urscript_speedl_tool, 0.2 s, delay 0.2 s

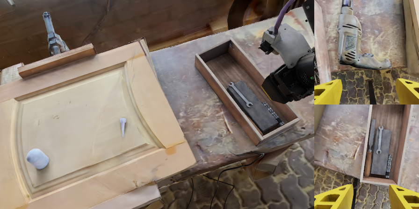R 226 431 279, -16 90 40, 81 -11 58, 38. L -584 425 -23, -11 87 48, 97 -1 25, 59. Camera 703, -5 88 47, 100 6 0

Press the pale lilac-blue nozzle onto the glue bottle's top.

speedl(in_tool([0.064, -0.084, 0.048, -0.02, 0.03, -0.70]), a=5) # right
rq_move(153) # right
speedl(in_tool([-0.006, 0.075, 0.050, -0.14, 0.23, 0.12]), a=5) # left
rq_move(96) # left
